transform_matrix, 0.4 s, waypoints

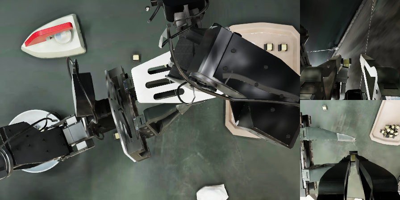R 206 -52 270, 0 0 -100, 21 -98 0, 12. L 204 -47 243, 36 -90 27, 86 20 -47, 42. Camera 145 7 861, 7 0 -100, -1 -100 0
right matrix: 0.979 0.205 0.001 0.206 0.205 -0.979 0.002 -0.052 0.001 -0.001 -1.000 0.270; gripper: 0.012
left matrix: -0.367 0.859 0.356 0.204 -0.397 0.202 -0.895 -0.047 -0.841 -0.470 0.267 0.243; gripper: 0.042

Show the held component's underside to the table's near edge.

right matrix: 0.979 0.202 0.002 0.207 0.202 -0.979 -0.005 -0.053 0.001 0.005 -1.000 0.270; gripper: 0.000
left matrix: -0.367 0.864 0.346 0.201 -0.405 0.186 -0.895 -0.048 -0.837 -0.469 0.282 0.251
